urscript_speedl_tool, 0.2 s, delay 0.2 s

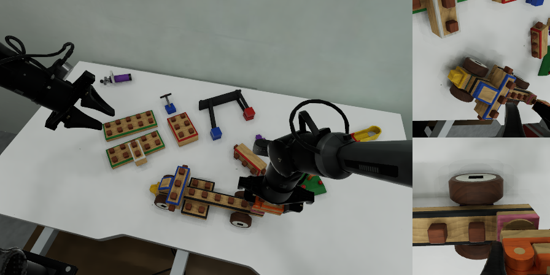R 136 541 204, 1 100 0, 97 0 -23, 63. L -219 417 344, 64 76 6, 71 -62 33, 38. Camera 643, 0 82 57, 100 0 0

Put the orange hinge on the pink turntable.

speedl(in_tool([0.001, -0.001, 0.002, 0.00, 0.00, 0.00]), a=5) # right
rq_move(199) # right
speedl(in_tool([0.000, 0.000, 0.000, 0.00, 0.00, 0.00]), a=5) # left
rq_move(161) # left
